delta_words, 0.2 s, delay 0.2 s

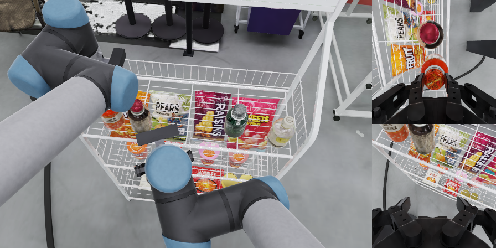R -63 691 256, -12 92 37, 96 0 29, 85. L -232 646 431, 0 100 -1, -14 -1 -99, 36. Camera 1071, -1 88 47, 100 1 0

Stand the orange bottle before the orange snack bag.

R tipaway 0 L up 5 tipaway 0 close 36
